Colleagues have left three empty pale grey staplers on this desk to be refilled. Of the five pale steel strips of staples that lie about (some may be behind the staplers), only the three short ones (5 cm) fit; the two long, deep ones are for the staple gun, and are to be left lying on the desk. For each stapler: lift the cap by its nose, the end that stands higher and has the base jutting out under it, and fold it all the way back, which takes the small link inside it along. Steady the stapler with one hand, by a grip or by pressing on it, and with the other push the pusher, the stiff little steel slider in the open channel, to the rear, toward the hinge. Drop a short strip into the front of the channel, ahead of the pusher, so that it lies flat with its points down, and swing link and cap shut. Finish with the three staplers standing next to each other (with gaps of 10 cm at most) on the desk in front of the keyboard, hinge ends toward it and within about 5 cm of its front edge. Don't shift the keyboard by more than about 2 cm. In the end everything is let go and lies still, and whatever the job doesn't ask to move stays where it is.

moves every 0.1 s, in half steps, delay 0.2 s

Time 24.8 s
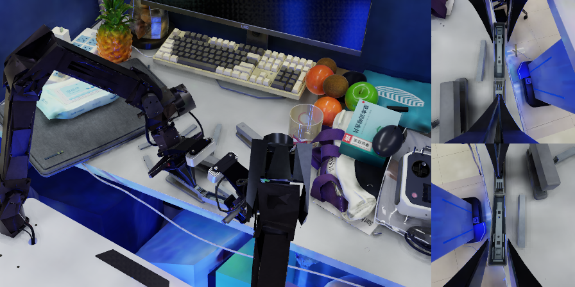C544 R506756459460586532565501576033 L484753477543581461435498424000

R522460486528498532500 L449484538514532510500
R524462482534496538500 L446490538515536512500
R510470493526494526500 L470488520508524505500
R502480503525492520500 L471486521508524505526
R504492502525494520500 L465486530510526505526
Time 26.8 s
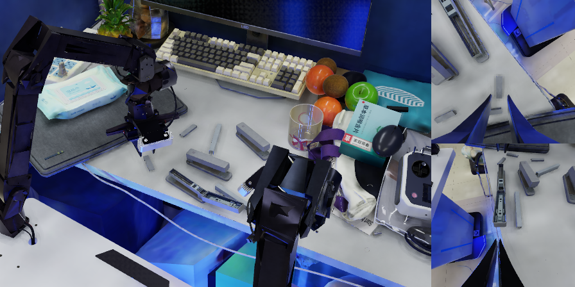C544 R514753453441564549564501577000 L456754501505598479408496461026

L515492493496500493500
L513492491495500492500
L515490490495500492500
L513492491496500493500
L508492495
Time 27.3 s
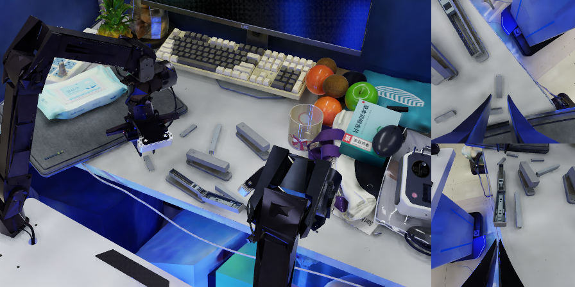C544 R514753453441564549564501577000 L457754501506597478408497461026

L505494497
L503496498
hold
hold
hold
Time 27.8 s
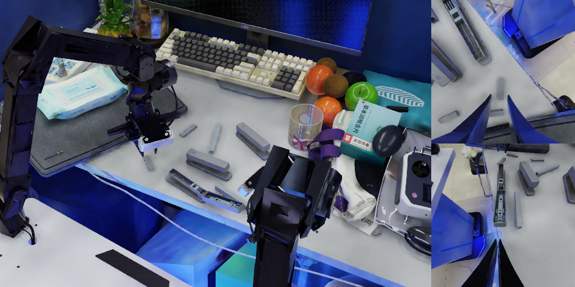C544 R514753453441564549564501577000 L458754501508597477408498461026

hold
L497518499500502500500
L494536499500506500500
L496536498
L500528500
L499522503
L498522501
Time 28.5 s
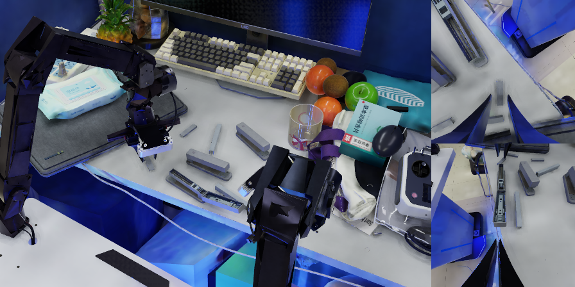C544 R514753453441564549564501577000 L457758500508597477407499463026

L497516499
L497510499
L497508499500500500483
L497508499500500500483
L497506499500500500491
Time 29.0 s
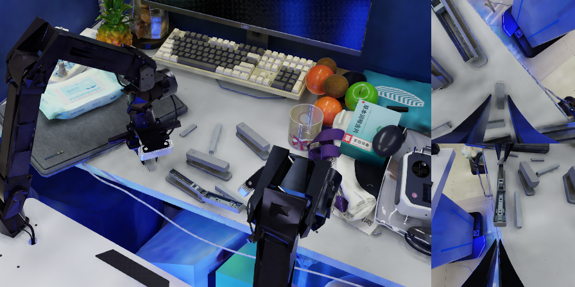C544 R514753453441564549564501577000 L457760500508597477407499463018

L498504501
L498504501
L498504501
L498484501
L498464501
L498446501
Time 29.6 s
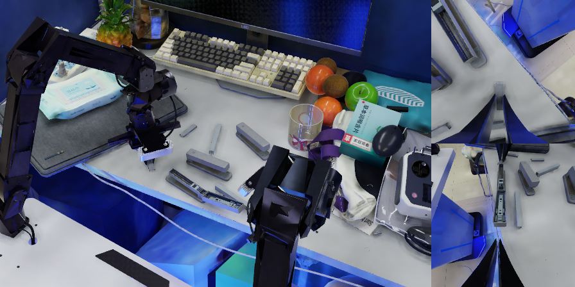C544 R514753453441564549564501577000 L457760500508597477407499463012

L497442499
L496464498
L496484498
L498494497
L500494500
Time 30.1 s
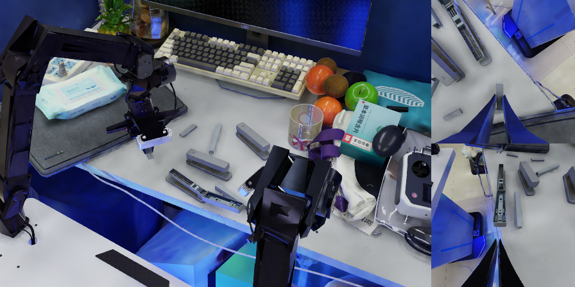C544 R514753453441564549564501577000 L457752500508597477407499463012

L500494500
L500496500
hold
hold
hold
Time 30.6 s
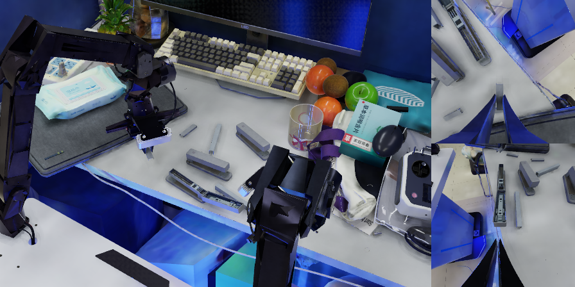C544 R514753453441564549564501577000 L457751500508597477407499463012

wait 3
L516482487497492502500
L533464474493486504500
L543474460486474504500
L543492456480464506500
L548502452476460506500
L553502453478460503500
L538502466484472501500
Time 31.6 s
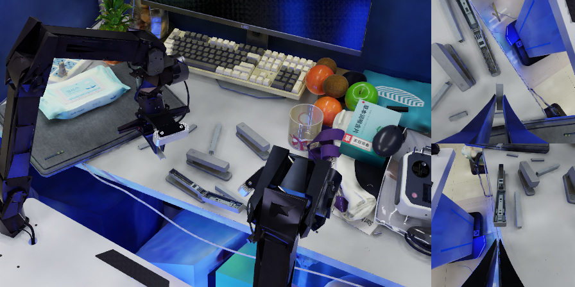C544 R514753453441564549564501577000 L467746493510595471416492446012

L533502474486476500500
L534502475486476500500
L535502473486476500500
L523502480489484498500
L518508488492490498500
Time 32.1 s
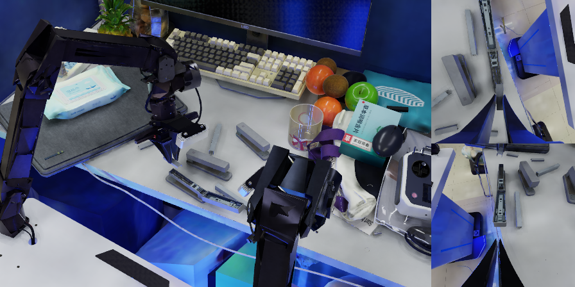C544 R514753453441564549564501577000 L474746486515592464429485432012

L515514490494494499500
L514518489494494499500
L514516489494496499500
L514516489494496499500
L514514489494496499500
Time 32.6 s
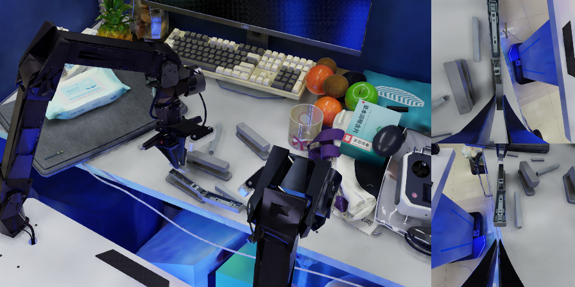C544 R514753453441564549564501577000 L477748484517591462433483428012

L512514490496496498500
L507510493
L506506494
L504504495
L504504495
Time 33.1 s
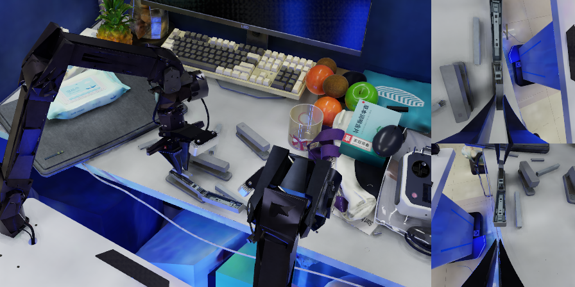C544 R514753453441564549564501577000 L479749483518591462434483427012

L502504496
L505502497
L503502498
hold
hold
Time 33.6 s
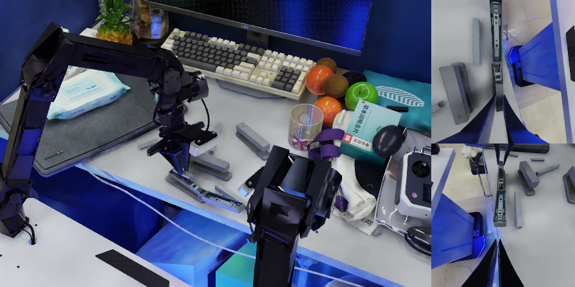C544 R514753453441564549564501577000 L479750482519590461434482427012

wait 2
L495504503
L491506504
L489508505
L492506505
L496504505
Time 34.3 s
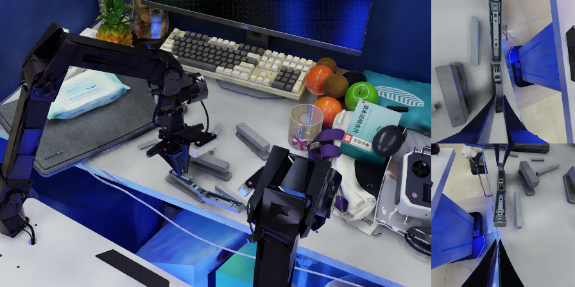C544 R514753453441564549564501577000 L478751482518590461435481427012

L497502502
L497504502
L497504502
L499504506
L500504507
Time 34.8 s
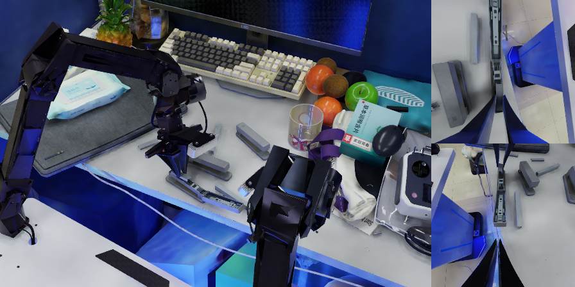C544 R514753453441564549564501577000 L478752483519590460435482427012

L501504509
L501502509
L500504507
L499506506
L498506504508498495500
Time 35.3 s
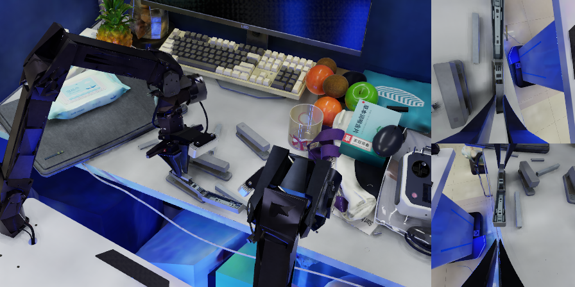C544 R514753453441564549564501577000 L478752483519590460434482427012

L495504503516496487500
L496498505515496490500
L499498506509498496500
L499500506
L499500506
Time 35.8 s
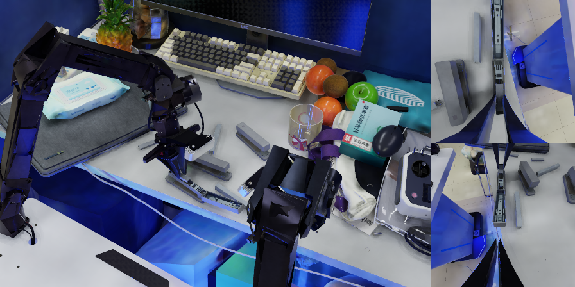C544 R514753453441564549564501577000 L478753483525591466435489425012

L499498506
L499498506
L501498504
hold
hold
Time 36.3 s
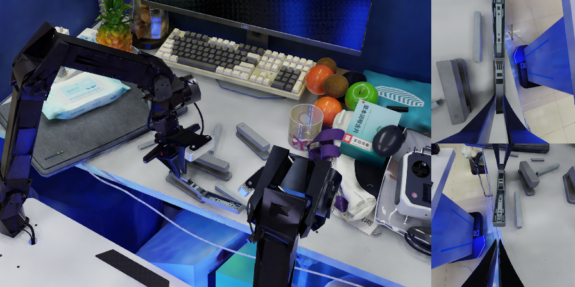C544 R514753453441564549564501577000 L478753484525591467435490425012

hold
L500500500500500500508
L500500500500500500508
L500500500500500500505
hold
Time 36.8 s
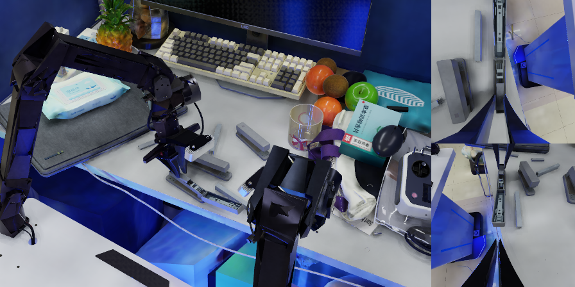C544 R514753453441564549564501577000 L478753484525591467435491425018

hold
hold
L493476507498500497500
L483452514496500493500
L464458528490500485500
L450482537484502479500
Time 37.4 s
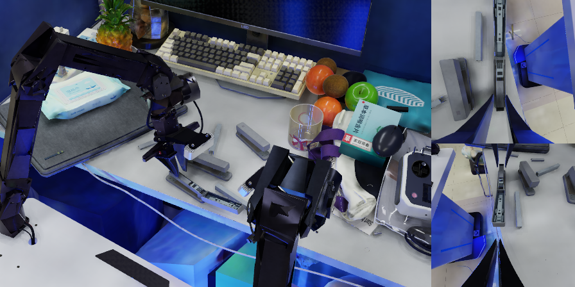C544 R514753453441564549564501577000 L477749485526591468435492424019

L441498541483502478500
L463498524488504482500
L466494522487504480500
L460494526486504478500
L452496533486502478500
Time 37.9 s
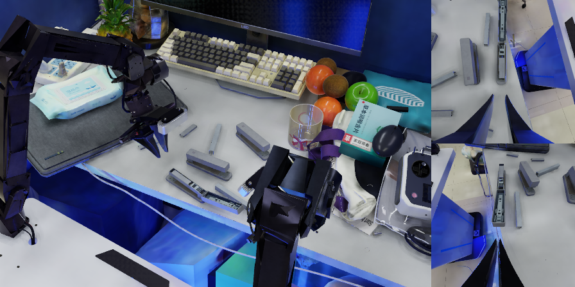C544 R514753453441564549564501577000 L466747495540583460435495424019

L462496522487504480500
L480498506490504488500
L483498504491502489482
L483498506491502489482
L480500510491500489493
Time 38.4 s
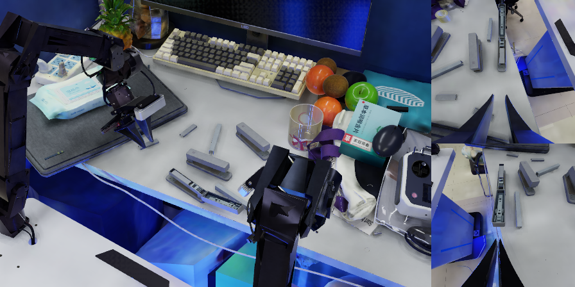C544 R514753453441564549564501577000 L458746501549575456434498425007

L487498506492502491500
L491496504492502491500
L491498504492502491500
L491498504493500493500
L491498504493500493500
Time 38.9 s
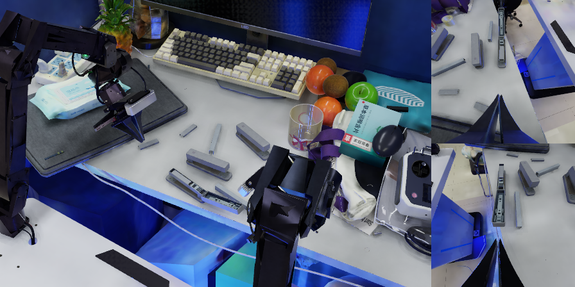C544 R514753453441564549564501577000 L454746505553571453434499425000

L492496503493500493500
L496498498492500495500
L499498496493500497500
L501498494493500497500
L502498496
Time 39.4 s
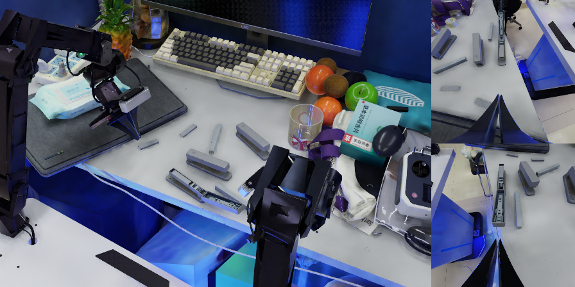C544 R514753453441564549564501577000 L452746506554569452434500425000

L502498496
L501498494
L499498496
hold
hold
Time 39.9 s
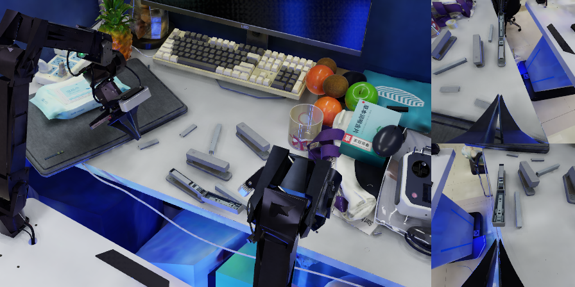C544 R514753453441564549564501577000 L453745506555567451434499425000

hold
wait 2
R495512503499504498500
R489526509499506498500
R488524515
R490512518
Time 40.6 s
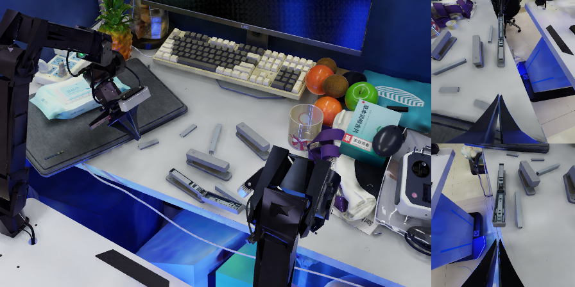C544 R512755453441564549565502576000 L452745505555567450434499425000

R489504519
R488504518
R494488513
R501472509
R495454510
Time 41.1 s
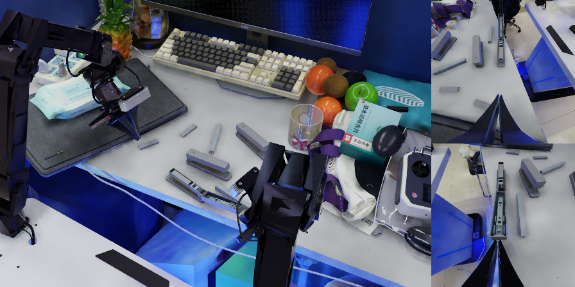C544 R509756456441564549566502575000 L452745505555567450434499425000

R485444514
R475440524
R467442531
R476462522
R474468526
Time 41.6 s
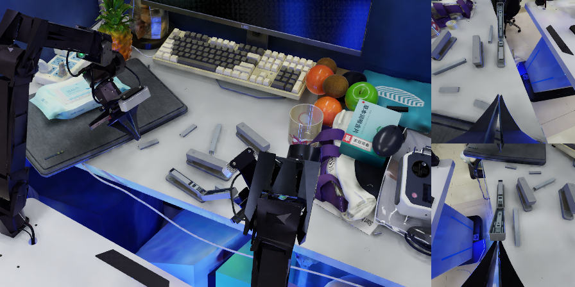C544 R504743461442564550565501576000 L452745505555567450434499425000

R464466536
R469470532
R466482536
R458488546
R466486539
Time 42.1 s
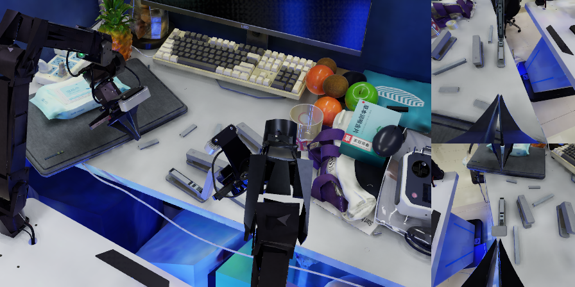C544 R496737467442565549565502576000 L452745505555567450434499425000

R467494541
R458502549
R467502541
R470510541498504494500
R464520547492504488500
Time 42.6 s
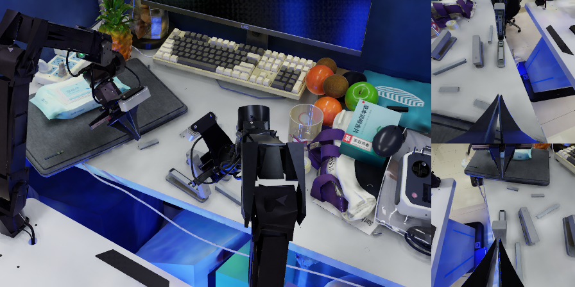C544 R485737476441565548565503576000 L452745505555567450434499425000

R471518533495504489500
R479526526492504488500
R477536534492504488500
R476548530490504485500
R482548524490504485500
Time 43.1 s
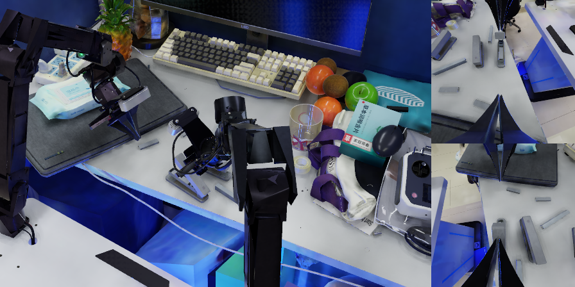C544 R478743484446572544565503576000 L452745505555567450434499425000

R490540518496504491500
R496536512501504494500
R500518512
R503512508
R515486493497502495540
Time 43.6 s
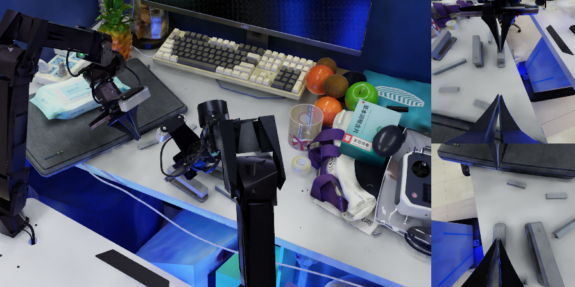C544 R474751487450576542565502576000 L452745505555567450434499425000

R523458485496502493540
R543458467496502493529 L514502489504500502540
R556466461501502494509 L526502478505500504540
R562484452 L535498473506500506537
R538492466 L523500485505498504518
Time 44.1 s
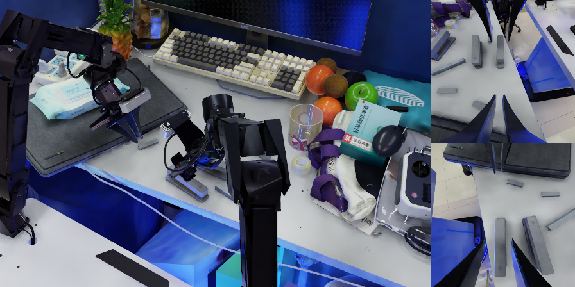C544 R481745482452578540567503575039 L455746503555567450434499425031

R534488468502498496500 L529502481507498507506
R545486459 L540502469508500509500
R559484452499500496500 L551500462511500510500
R540490469 L534502478509498506500
R536492467 L533502481509496506500
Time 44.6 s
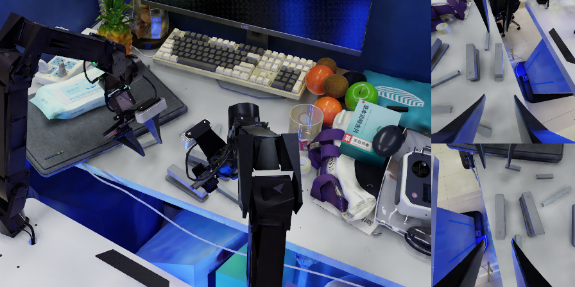C544 R493743471454579540567502574039 L463746494551571451433498426048

R545490456501498497500 L542502473510496508500
R558486450 L551500462510498508500
R538492466 L536500479509498506500
R535494465498496497500 L527502487509496506500
R542490458 L530500488510496505500
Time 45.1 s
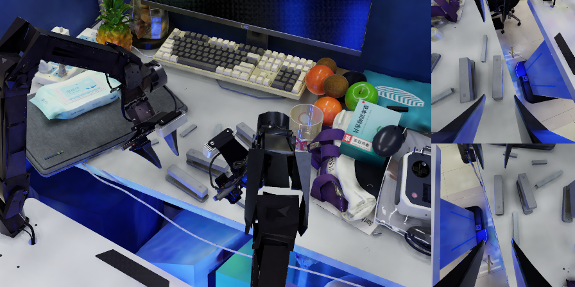C544 R503742463455580539568502573039 L472746486547575454432497426048

R548490457 L533498485509498503500
R537492462 L530496490508498502500
R528494470499496498500 L517498501507498500500
R521494474 L509500506507498500500
R517496479 L505500508
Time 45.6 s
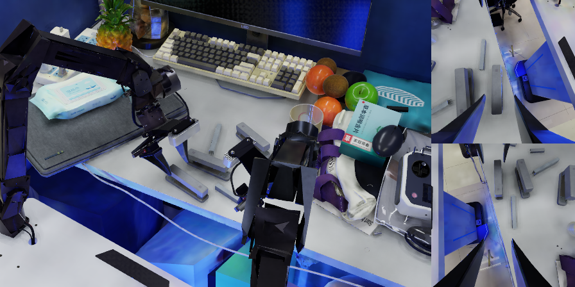C544 R512740454456581538567502574039 L477746482544578456433497426048

R515496483501498497500 L505500508
R512496485 L505500508
R511496488 L505498508
R511496488 L504498507
R510496486 L504498502
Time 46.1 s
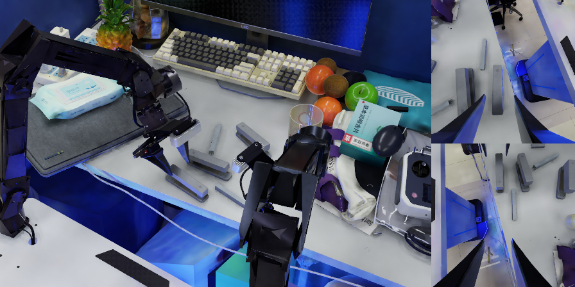C544 R516739451456582538567501575039 L477746482544579458433498425048

R508496487
R505498492
hold
hold
hold
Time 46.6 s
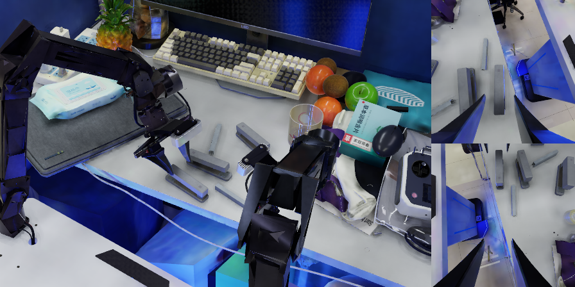C544 R518739449456582537566501575039 L478746483545579459434499425048

L504520499507500507500
L509542499514500517500
L515564493511500514500
L514574489505498508500
L510552493
L506532498
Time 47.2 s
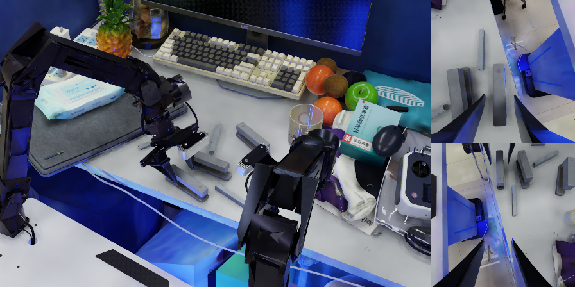C544 R518739449456582537566501575039 L480756481539585464433499426048

L502522499
L499518498
L496512498
L497508499498500501469
L496506498498500501469
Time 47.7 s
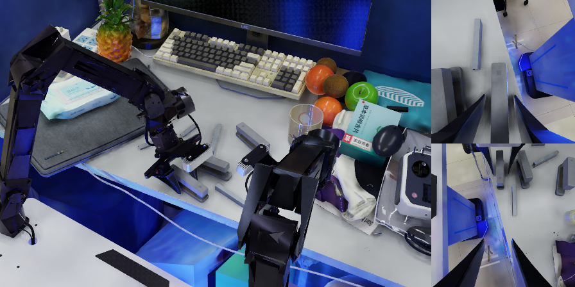C544 R518739449456582537566501575039 L481760481539585465434499425048

L496506498498500501482
L498506497498500501491
L498506497498500501491
L499506498498500501491
L497480499
L499456498
L499436498
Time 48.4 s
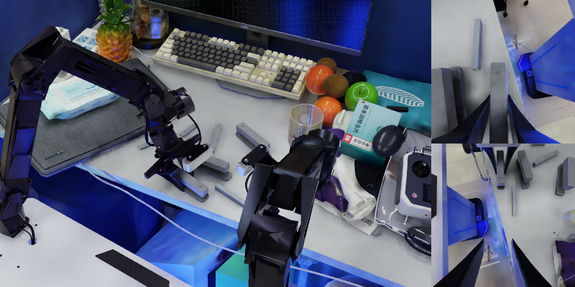C544 R518739449456582537566501575039 L481760481538585464434499425027

L504426499
L502450499
L499476496
L501488497
L503488498
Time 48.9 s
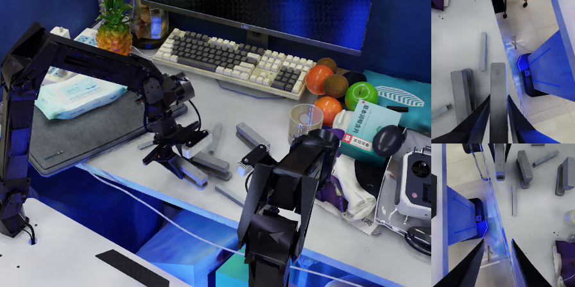C544 R518739449456582537566501575039 L480750481537586464434498425027

L503488498
L504488499
L504490499
L503492498
L501496497
hold
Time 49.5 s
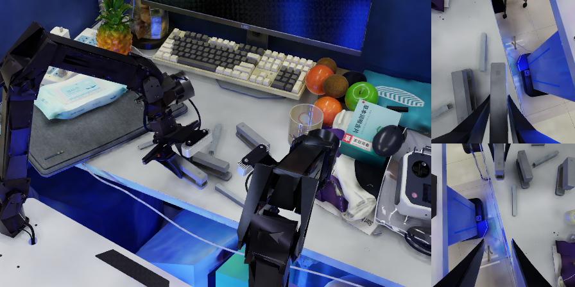C544 R518739449456582537566501575039 L481749481538586465434498425027

hold
hold
L509490521500486500490
L514478541500470500490
L519478559502460499490
L519486566503456501490
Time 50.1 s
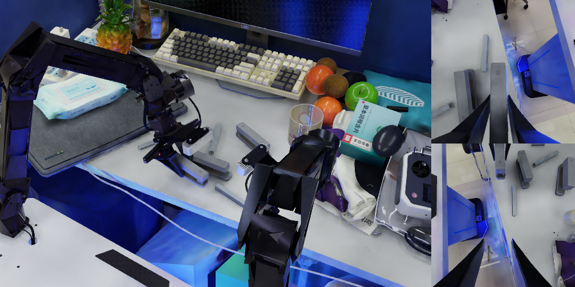C544 R518739449456582537566501575039 L482747483541585466440497420027

L518496565504454502490
L518500560503454501490
L519502562503454501490
L518504565504454502490
L519504566504454502490
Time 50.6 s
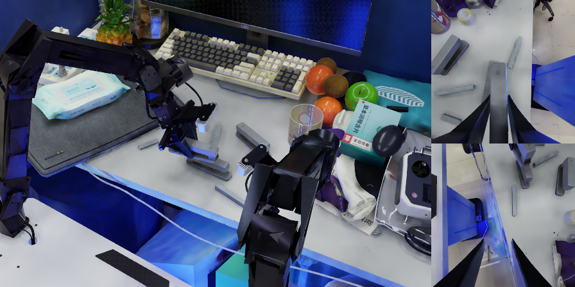C544 R518739449456582537566501575039 L486745496550585482470497405027

L520504568506452501490
L520502571504452499490
L520502571504452499490
L518502572506452501490
L520500571506452501490
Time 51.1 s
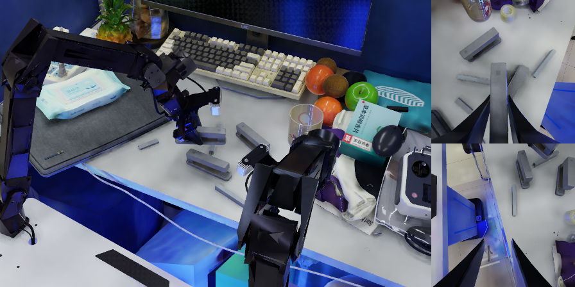C544 R518739449456582537566501575039 L490745508552586499504496400027

L518500572506452501490
L516500573506452501490
L515500571506452501490
L515500571507452500490
L512500571506452501490
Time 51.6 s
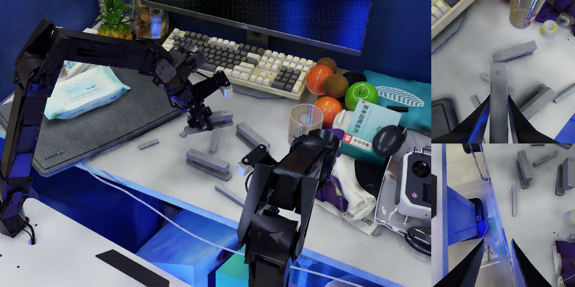C544 R518739449456582537566501575039 L495746521548586517538497407027

L511500572506452501490
L509502568506450501490
L508502567507450503490
L505504563507450503490
L505506559507450503490
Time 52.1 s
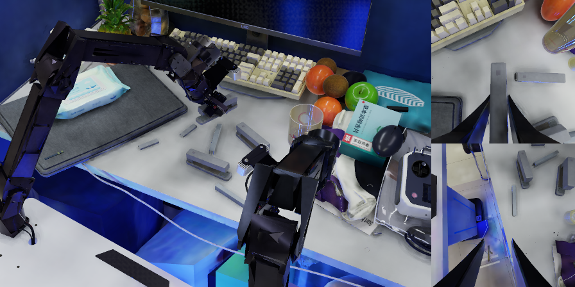C544 R518739449456582537566501575039 L499746534539586532567497426027

L505524563507454503490
L508540567505456504490
L503536556506466506490
L493532545508472505490
L495528539509476503490
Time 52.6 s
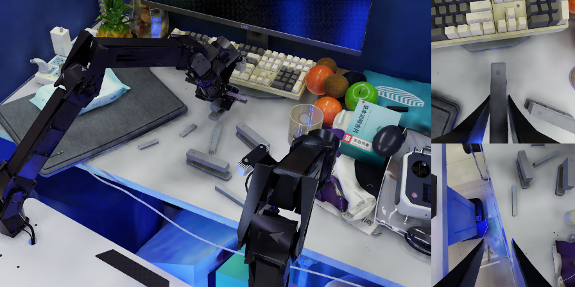C544 R518739449456582537566501575039 L503753545527587541586497449027

L496524534508482502490
L493520526509490503490
L493514522511492502490
L491518520509494503490
L489516519509494503490
